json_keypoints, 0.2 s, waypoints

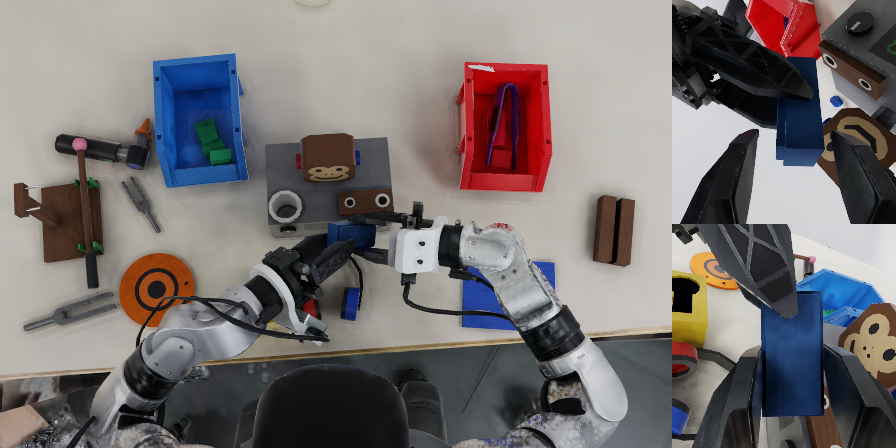R 283 -31 144, 22 93 -31, 92 -8 39, 30. L 270 -5 159, 62 -71 -32, 35 62 -70, 41. Camera 89 -1 922, 26 0 -97, -2 -100 0
{"right": {"points": [257.5, -142.4, 180.5, 260.5, -29.0, 134.0, 306.4, -33.2, 153.6]}, "left": {"points": [195.4, 80.5, 197.9, 280.6, 13.7, 137.9, 259.4, -24.1, 180.7]}}

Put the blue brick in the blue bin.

{"right": {"points": [257.4, -142.3, 180.8, 266.9, -29.6, 136.9, 299.8, -32.6, 150.9]}, "left": {"points": [200.8, 75.7, 196.1, 286.6, 9.7, 136.0, 265.1, -28.8, 179.1]}}
